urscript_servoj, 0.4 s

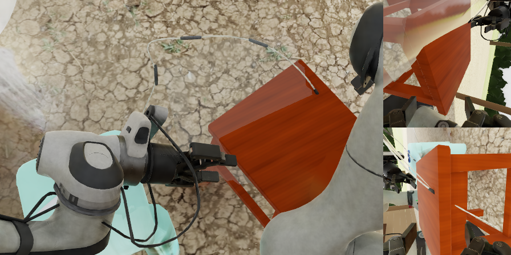R joints -35 37 -18 -98 26 70 -81, 325 -471 344, -27 86 -44, 12 -42 -90, 72. L joints 66 54 -91 -162 -45 163 31, 249 -144 365, -26 -88 -41, 0 -42 91, 72. Camera -53 36 1432, 35 -13 -93, -35 -94 0
servoj([-0.6184, 0.6540, -0.3179, -1.7086, 0.4523, 1.2135, -1.4056]) # right
rq_move(46) # right
servoj([1.1571, 0.9440, -1.5887, -2.8235, -0.7773, 2.8497, 0.5461]) # left
rq_move(45) # left

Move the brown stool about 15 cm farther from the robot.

rq_move(47) # right
servoj([1.1305, 0.8456, -1.6459, -2.8117, -1.0982, 2.8602, 0.7989]) # left
rq_move(47) # left
